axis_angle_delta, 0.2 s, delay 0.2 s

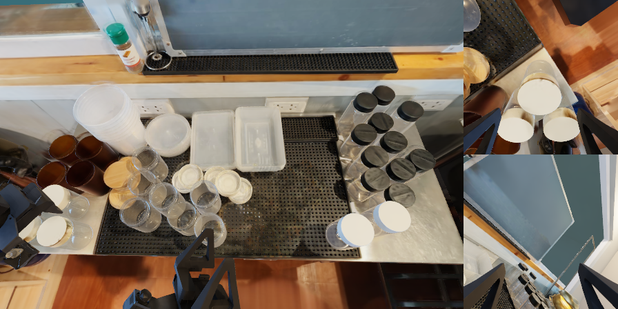R 444 -127 206, 83 -31 47, -56 -46 69, 81. L 477 229 136, 0 -1 -100, -82 57 0, 84. Camera 416 -168 576, 45 5 -89, 3 -100 -4

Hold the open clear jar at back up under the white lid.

right position: 0.0 0.0 0.0; gripper: 8.2
left position: 0.2 0.2 3.0; rotation: -0.05 -1.00 0.00 1.1; gripper: 8.6
